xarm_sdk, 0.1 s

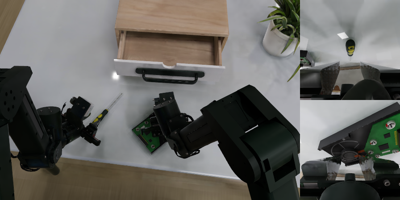R 395 -23 36, 53 13 -84, -24 97 0, 38. L 375 210 51, 66 -39 -64, 51 86 0, 40. Camera 81 12 817, 44 3 -90, 9 -100 1
right.set_servo_cartesian([395.1, -22.5, 36.0, 180.0, 33.4, -166.2])
right.set_gripper_position(381)
left.set_servo_cartesian([375.2, 210.2, 51.3, -179.9, 49.9, 149.7])
left.set_gripper_position(402)

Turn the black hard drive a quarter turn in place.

right.set_servo_cartesian([388.3, -27.3, 35.9, 179.9, 32.8, -177.8])
right.set_gripper_position(204)
left.set_servo_cartesian([375.2, 210.3, 51.4, -179.9, 49.9, 149.7])
left.set_gripper_position(399)
